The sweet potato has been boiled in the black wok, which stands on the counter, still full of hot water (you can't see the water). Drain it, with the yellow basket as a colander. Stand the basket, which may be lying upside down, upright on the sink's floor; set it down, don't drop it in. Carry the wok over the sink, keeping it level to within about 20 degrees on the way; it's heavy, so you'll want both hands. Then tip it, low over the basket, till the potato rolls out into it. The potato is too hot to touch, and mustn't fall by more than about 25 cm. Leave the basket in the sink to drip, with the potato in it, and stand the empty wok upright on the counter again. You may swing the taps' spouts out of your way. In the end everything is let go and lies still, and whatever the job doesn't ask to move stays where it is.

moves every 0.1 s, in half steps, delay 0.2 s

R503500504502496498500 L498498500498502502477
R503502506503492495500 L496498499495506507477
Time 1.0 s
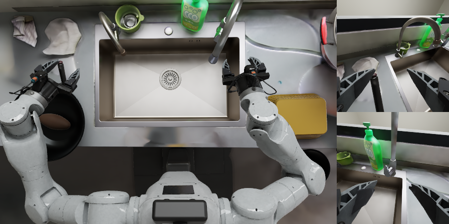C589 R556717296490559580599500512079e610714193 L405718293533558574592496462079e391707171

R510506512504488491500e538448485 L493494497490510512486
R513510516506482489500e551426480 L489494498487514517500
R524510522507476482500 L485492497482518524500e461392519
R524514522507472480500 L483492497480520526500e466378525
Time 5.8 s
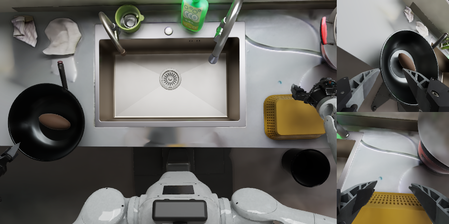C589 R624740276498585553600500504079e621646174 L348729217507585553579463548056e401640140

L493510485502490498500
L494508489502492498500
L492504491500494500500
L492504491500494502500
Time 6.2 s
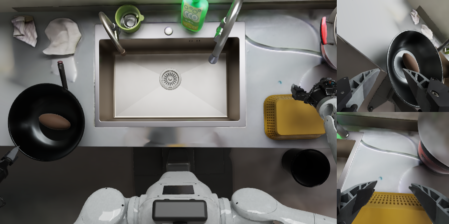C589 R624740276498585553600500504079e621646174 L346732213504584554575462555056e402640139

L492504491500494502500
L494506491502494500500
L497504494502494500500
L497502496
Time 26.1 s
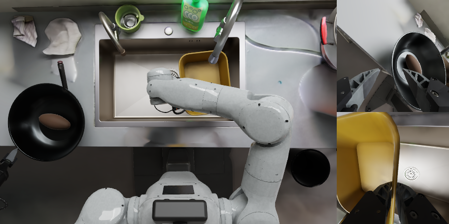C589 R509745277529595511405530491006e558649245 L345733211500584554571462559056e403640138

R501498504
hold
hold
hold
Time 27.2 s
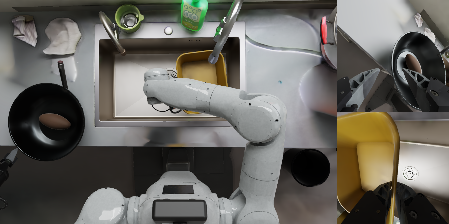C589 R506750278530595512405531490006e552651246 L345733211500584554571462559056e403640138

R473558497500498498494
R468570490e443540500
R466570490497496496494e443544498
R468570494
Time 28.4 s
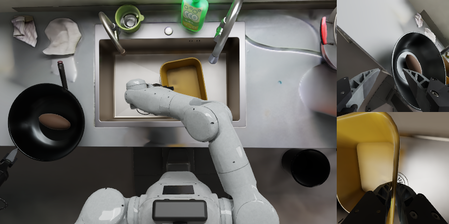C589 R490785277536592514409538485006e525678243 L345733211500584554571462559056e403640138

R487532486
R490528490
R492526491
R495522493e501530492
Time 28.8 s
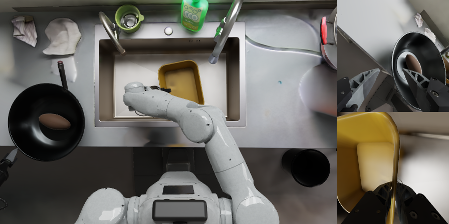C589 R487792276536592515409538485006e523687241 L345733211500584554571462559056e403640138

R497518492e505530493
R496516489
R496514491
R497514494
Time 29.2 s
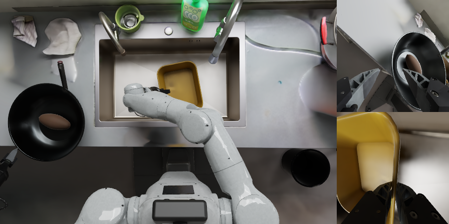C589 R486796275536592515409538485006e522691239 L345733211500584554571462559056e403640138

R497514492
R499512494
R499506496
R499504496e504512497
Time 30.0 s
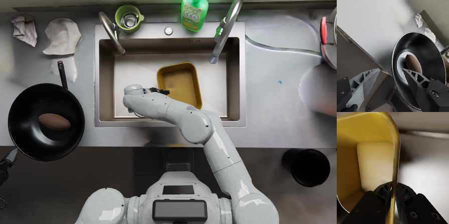C589 R485798274536592514409538485006e522694238 L345733211500584554571462559056e403640138

hold
R500506498
R500510498
R499514496
R500500500
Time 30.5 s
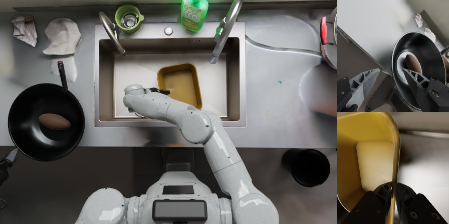C589 R486799274536592514409538485006e522695238 L345733211500584554571462559056e403640138

R500500500
R500498500
hold
hold
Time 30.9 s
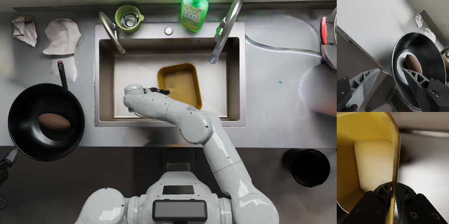C589 R485799275536592514409538485006e522695238 L345733211500584554571462559056e403640138

hold
R500500498500500500534
R500500498500500500534
R500500498500500500525
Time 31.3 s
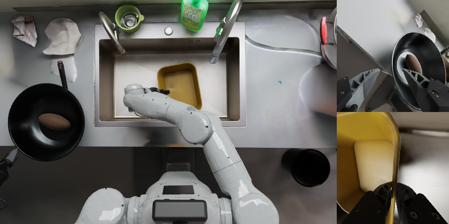C589 R485799275536592514409538485010e522695238 L345733211500584554571462559056e403640138

R500500500502500500506
hold
hold
hold
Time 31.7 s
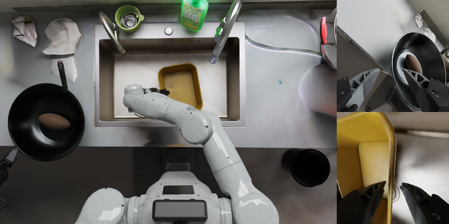C589 R485799274536592514409538485039e522695238 L345733211500584554571462559056e403640138

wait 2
R498494500
R496488499
R491470496 L500508502
R487454494 L501514506
R481436497498500502500 L502524512
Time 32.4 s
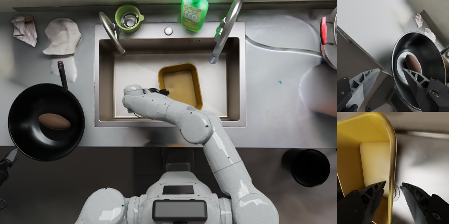C589 R485797274536592515409538485039e522694238 L344733211500584554571462559056e403640138

R480428500499500504500 L503528518500502498500
R482434501 L503528516
R482434503499500506516 L501528516
R480430504498500509516 L499532518
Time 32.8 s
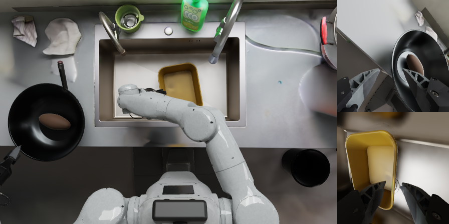C589 R482785273535592514408537485039e524686241 L345738213501584554572462558056e401642139

R483424507498500511509 L502534522
R489452506499500506500 L500522512
R487452506497502507500e505456505 L500516510
R482440501496502511500e507444505 L498518511
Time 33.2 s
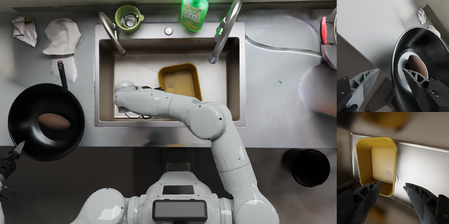C589 R479773273531594513407532484054e527677244 L345744216501584554572462558056e398645141

R479422510500500512500 L501522516
R489450506499500508500 L499514508
R481452497496500511500 L501510506
R473444487491502516500e512454500 L499508506
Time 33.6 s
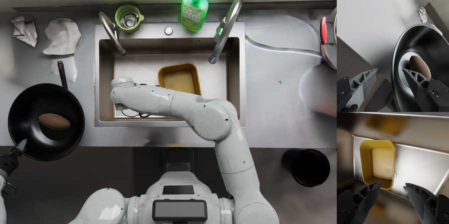C589 R476762273525596510405526484054e529668245 L345747219501584554572462558056e396647143

R470438489493504518500e512448498 L499508508
R467442488495504519500 L499506504
R463450476490506522500
R465454474490506522500
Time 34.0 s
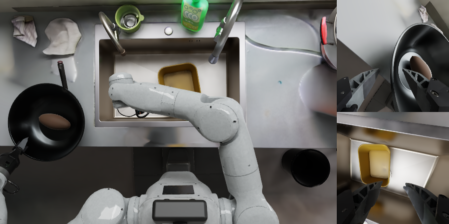C589 R471751271515599505402515485054e532661245 L345748220501584554572462558056e395648143

R477472486494504513500
R481478487496502511500e506476497
R481480485494502511500e505476495
R484478489496502511500
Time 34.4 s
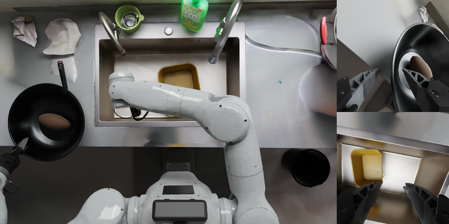C589 R465744266503600499401502488054e536658245 L345749220501584554572462558056e395648143

R486482490496504509500
R486486490495502507500
R489488494497502507500
R491490494499502506500
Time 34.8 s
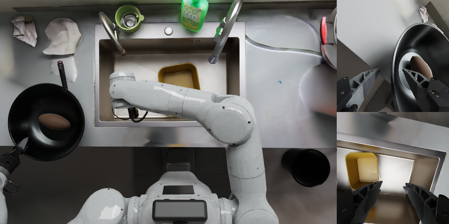C589 R462741264496600495401496489054e537655245 L345749220501584554572462558056e395648143

R493490493499502504500
R491490494497500505500
R491490496497502507500
R491492496497502505500
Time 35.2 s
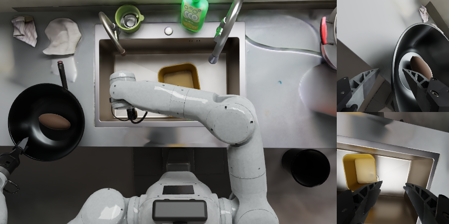C589 R460739263493600494401493490054e538654245 L345749220501584554572462558056e395648143

R495496497e500490498
R496498499e497490496
hold
hold
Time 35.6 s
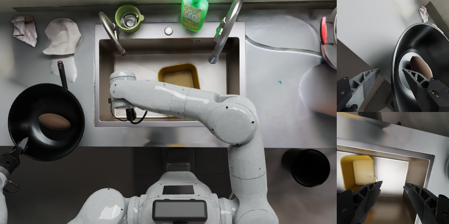C589 R459738262491599492401490491054e538654245 L345749220501584554572462558056e395648143

hold
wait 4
L500500500498500498460
L500500500498500498460
L500498500500500500460
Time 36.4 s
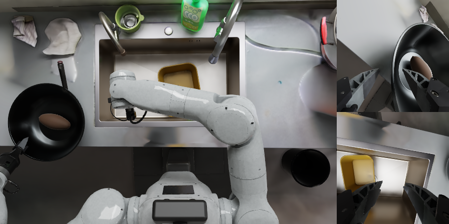C589 R459738262491599493401490491054e538653245 L345749220501584554571462559050e395648143

L500500498500500500477
L499500496498500500491
L501502496498500500495
L501502496500500500495
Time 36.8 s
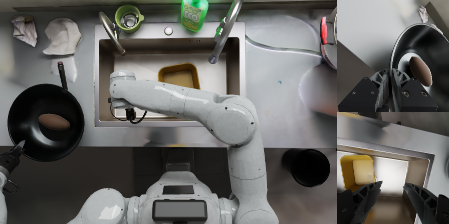C589 R459738262491599493401490491054e538653245 L345748220501584554572462558006e395648144

L502502498500500500495
hold
hold
hold
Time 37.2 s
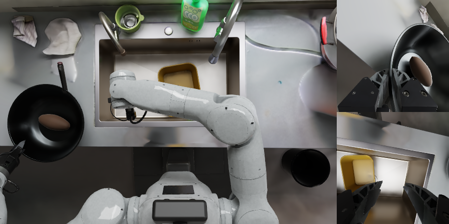C589 R459738262491599493401490491054e538653245 L345748220501584554572462559006e395648144

hold
R494496499501500504500 L503500506500502500495
R487494496501500506500 L504500511500506500495
R474486493502498510500 L509500525500514500495
R461480489503496514500 L513500538500520498495
R448474485503496518500 L520498551500526498495
R439472481504496520500 L521498557502530500495
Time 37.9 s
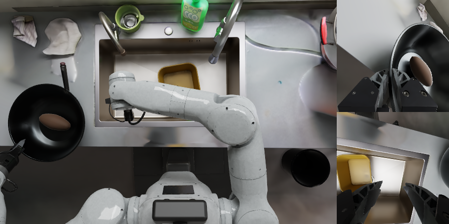C589 R455736261485599493402485490054e538653245 L345748222504585553575462555006e394649145

R437470479504496520500 L523498561502530500495
R441472480503496518500 L522498555502528500495
R463482487502498512500 L517498538502518500495
R470490491502498510500 L518498533502516500495
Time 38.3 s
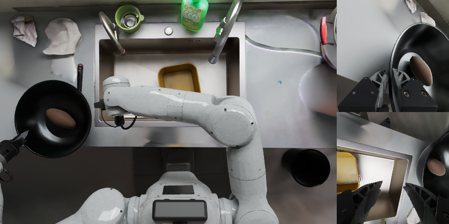C589 R443731258472596495405472488054e537652244 L349748232514585551584462539006e390652152

R468494492502498510500 L520498533502520500495
R468496490500498510500 L523498536502520498495
R482498493e497516505 L513498524502510498495
R489504498 L512498520502508500495
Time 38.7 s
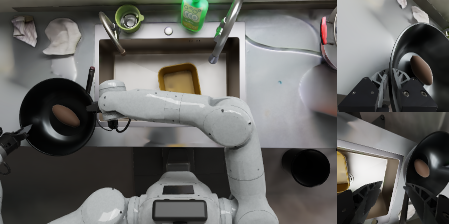C589 R436728256465594496407465486054e535652244 L352748237521585549588462528006e387654156

R489506496498500502500 L514498520502510500495
R489506496 L516498521502512500495
R489506498500500502500 L513498518502510500495
R491506498 L512498518500508498495
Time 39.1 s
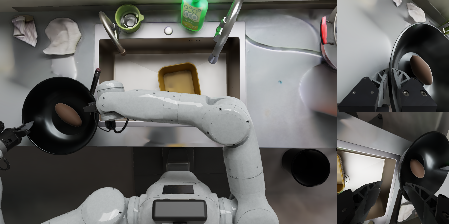C589 R433729255463593495408463486054e534655244 L354748240524585548590462522006e386656158

R496504499 L509498515
R496506499 L511498514502506500495
R496510501 L511498514502508500495
R498512498 L511498514502508500495
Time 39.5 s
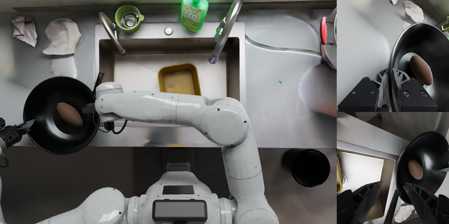C589 R432729255462592496409462486054e533655244 L355748242526585546591462519006e386657160

R500508500e503514504 L508498511
Re505512503 L505498507
L505498507
L505498507
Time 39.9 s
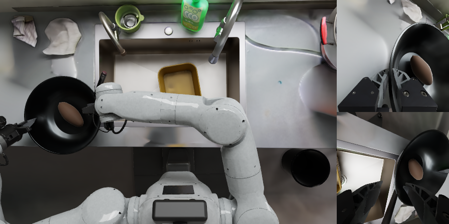C589 R431731255462593496409462485054e533656244 L356748243527585545591462516006e385657161

L505498507
L505498505
L505498503
L503498504
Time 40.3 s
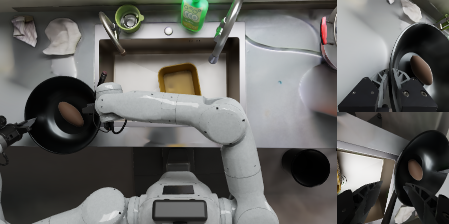C589 R431731255462592496409462485054e533657244 L356748244527585545591462515006e385657161

hold
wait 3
R494510499
R487522498
R480540493500498502500
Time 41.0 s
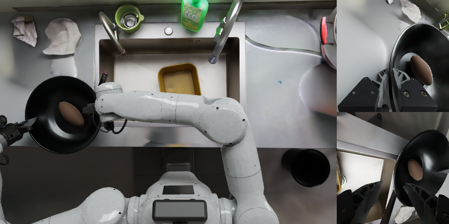C589 R431731255462592496409462486054e533658244 L357748244528585545591462515006e385657161

R478546492
R482542491
R484534493
R487530496
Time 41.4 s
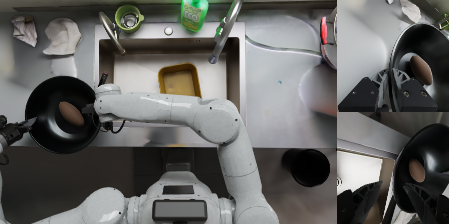C589 R428738255461592496409461485054e530661244 L357748244528585545591462515006e385657161

R489526496e489528498
R491520496e492528499
R490516492
R493512493
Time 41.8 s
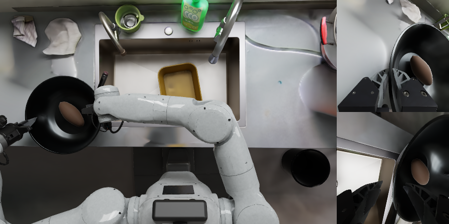C589 R426743255462592496409461485054e527665244 L357748244528585545591462515006e385657161

R493512495
R493512497
R493512497
R495510497
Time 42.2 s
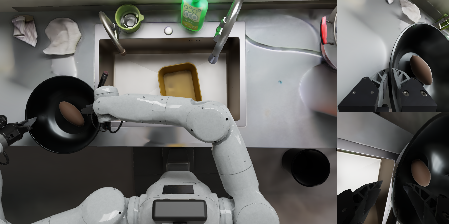C589 R425745254461592496409461485054e526668243 L357748244528585546591462515006e385657161

R497506496e500516500
R497504496e500514500
R497502494
hold
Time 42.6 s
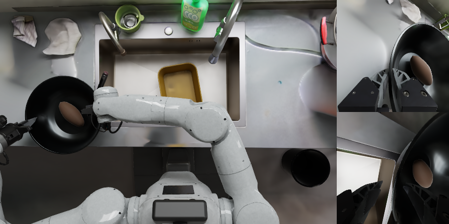C589 R424747254462592496409462485054e525670243 L357748244528585546591462515006e385657161

hold
hold
R500500498500500500460
R500500498500500500460
R500500498500500500460
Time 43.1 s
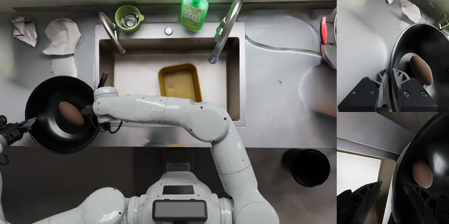C589 R424747254461592496409461485048e525670243 L357748244528585546591462515006e385657161

R500500498500500500478
R500500498500500500494
R500498498498498500494
R500498498498498500494
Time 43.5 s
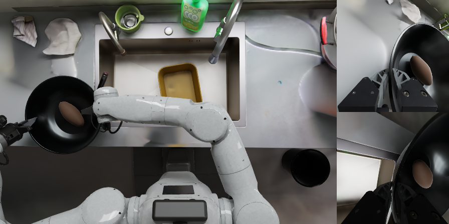C589 R424747254461592496409461485006e525670243 L357748244528585546591462515006e385657161

hold
hold
hold
hold
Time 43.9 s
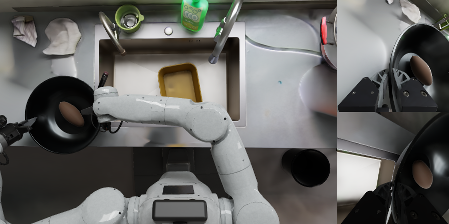C589 R424747254462592495409461485006e525670243 L357748244528585546591462515006e385657161

R502494500 L502494500
R504488499 L504490499
R513476502 L512478500
R519468503 L519468503
R541466503502504502494 L542466506
R561470501 L559470509502504500495
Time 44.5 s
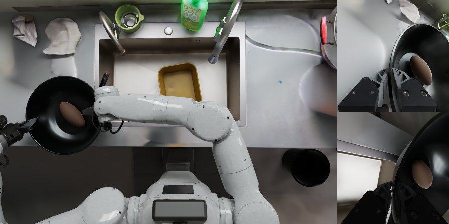C589 R426745253462592494409461485006e528669244 L359746244528585545591462515006e386656159

R573480501502504500494 L573482509502508500495
R573488501502506500494 L573490509500506500495
R569492499e571496511 L568494506500506500495e512476490
R571494499502504500494e573498509 L570496505e511474494
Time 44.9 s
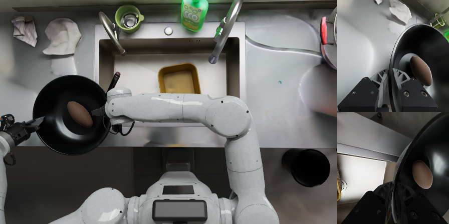C589 R438741252462592496409461488006e539665247 L370742245529585545592462513006e388652155

R573496499500506500494 L572498505500506500495
R575496496500506500494 L574498505500506500495
R575496500 L572496507500506500495
R573496501502506502494 L573496509500506502495
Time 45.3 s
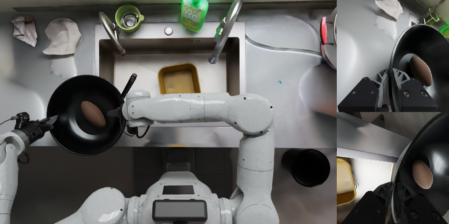C589 R452740251462592497408462491006e554664249 L384741246531584544592462510006e390649153

R573496501502506502494 L572496507500506502495
R573496501 L572498507502506500495
R576496502502504500494 L574498507502506500495e503488506
R573496501502506500494 L572498507500506500495e501488508
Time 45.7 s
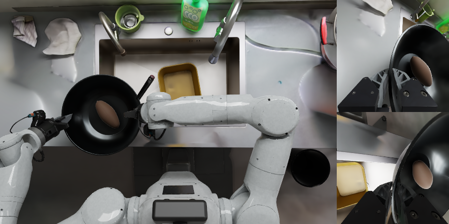C589 R466740250461592498408461494006e568663247 L399741248532585543592462507006e391648152

R573498499502506500494 L572498507500506502495
R575498500 L574500507500506502495
R575498500502504502494 L574500505500506500495
R574498503502506502494 L573500509500506500495
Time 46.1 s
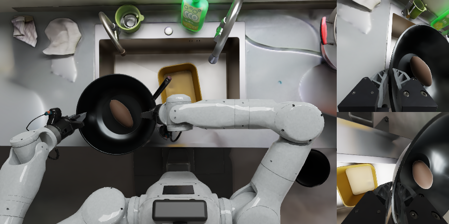C589 R481740250462592500408462497006e582662242 L413741249533584542592462504006e391647153

R574498505502506500494 L573500511500506500495
R572496507 L569500512500506500495
R572498513502506500494 L568500518500506502495
R571498521502506500494 L568500526500506502495
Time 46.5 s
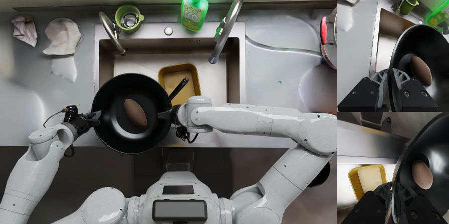C589 R495740249461592501408461499006e596662235 L428741251535584541592461501007e389650156

R568498524502506500494 L564500529502506502495
R563498531502506500494 L561500535502506500495
R561498535502508500494 L559500542500506500495
R561498542502508500494 L560498548502506500495
